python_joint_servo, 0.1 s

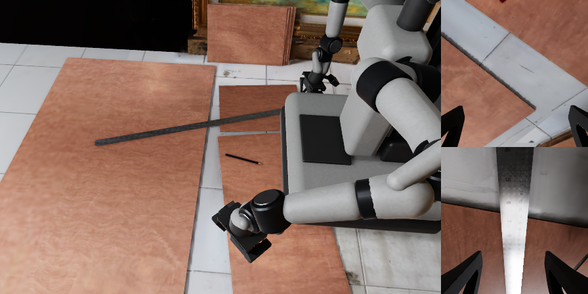R joints -43 77 -118 -97 -114 10 -15, 96 -332 72, 23 7 -97, -32 95 0, 53. L joints -18 104 -25 -114 -23 -37 -52, 344 412 294, 5 1 -100, -70 72 -3, 89. Camera 362 754 1110, 5 -61 -79, -100 -8 0
right.servo_j([-0.750, 1.345, -2.059, -1.700, -1.993, 0.171, -0.259])
right.gripper.move(0.053)
left.servo_j([-0.309, 1.809, -0.438, -1.994, -0.401, -0.644, -0.901])
left.gripper.move(0.089)

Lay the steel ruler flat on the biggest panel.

right.servo_j([-0.673, 1.411, -2.048, -1.706, -2.058, 0.241, -0.267])
right.gripper.move(0.054)
